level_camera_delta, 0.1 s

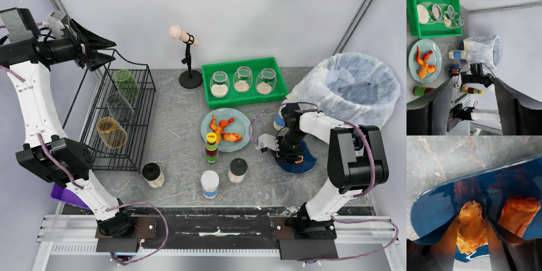R 321 839 375, -7 99 -8, 5 8 100, 32. L -282 440 539, 69 30 66, 39 -92 1, 48. Camera 860, -2 87 50, 100 3 0

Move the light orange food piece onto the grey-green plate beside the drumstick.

R500490500500501501468 L500500500500500500499
